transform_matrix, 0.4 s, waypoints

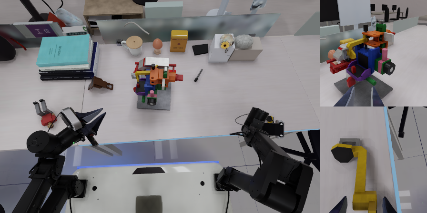R 235 -520 34, 26 -68 -69, -91 7 -41, 38. L 245 161 249, 64 -77 1, -77 -64 0, 19. Camera 32 -29 793, 39 -3 -92, -4 -100 1
right matrix: -0.324 -0.909 0.261 0.235 -0.732 0.066 -0.678 -0.520 0.599 -0.411 -0.687 0.034; gripper: 0.038
left matrix: -0.011 -0.771 0.637 0.245 0.008 -0.637 -0.771 0.161 1.000 -0.004 0.013 0.249; gripper: 0.019

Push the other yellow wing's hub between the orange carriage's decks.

right matrix: -0.324 -0.905 0.277 0.242 -0.737 0.057 -0.673 -0.529 0.593 -0.422 -0.685 0.023; gripper: 0.039
left matrix: -0.010 -0.770 0.638 0.245 0.009 -0.638 -0.770 0.161 1.000 -0.002 0.013 0.249; gripper: 0.017
